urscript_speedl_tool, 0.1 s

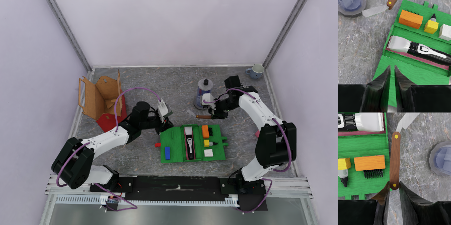R 182 845 458, -61 79 8, 6 -6 100, 15. L -18 841 413, 87 40 29, 35 -9 -93, 5. Camera 970, -3 87 50, 100 4 0

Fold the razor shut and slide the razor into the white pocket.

speedl(in_tool([-0.068, -0.036, -0.040, 0.19, -0.07, -0.13]), a=5) # right
rq_move(255) # right
speedl(in_tool([0.012, 0.013, 0.092, -0.30, 0.21, 0.17]), a=5) # left
rq_move(242) # left
